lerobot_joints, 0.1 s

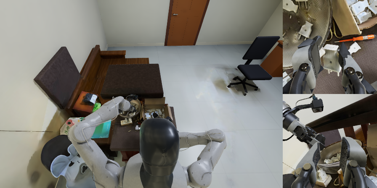R joints 11 -42 -35 -126 16 19 -65, 431 -31 207, 73 55 41, 69 -64 -36, 31. L joints -59 -57 49 -95 -48 4 -44, 505 125 170, 36 -32 -87, -52 -85 9, 24. Camera -107 54 1078, 66 1 -75, -1 -100 -2
{"right_j1.pos": 10.8, "right_j2.pos": -42.2, "right_j3.pos": -35.1, "right_j4.pos": -125.9, "right_j5.pos": 15.7, "right_j6.pos": 18.8, "right_j7.pos": -65.1, "right_grip.pos": 26, "left_j1.pos": -59.4, "left_j2.pos": -57.1, "left_j3.pos": 49.2, "left_j4.pos": -95.4, "left_j5.pos": -48.3, "left_j6.pos": 3.7, "left_j7.pos": -43.8, "left_grip.pos": 20}

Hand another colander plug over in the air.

{"right_j1.pos": 9.8, "right_j2.pos": -44.2, "right_j3.pos": -33.6, "right_j4.pos": -125.8, "right_j5.pos": 17.9, "right_j6.pos": 20.6, "right_j7.pos": -65.7, "right_grip.pos": 26, "left_j1.pos": -60.4, "left_j2.pos": -53.5, "left_j3.pos": 48.1, "left_j4.pos": -98.6, "left_j5.pos": -53.6, "left_j6.pos": 9.3, "left_j7.pos": -39.9, "left_grip.pos": 4}
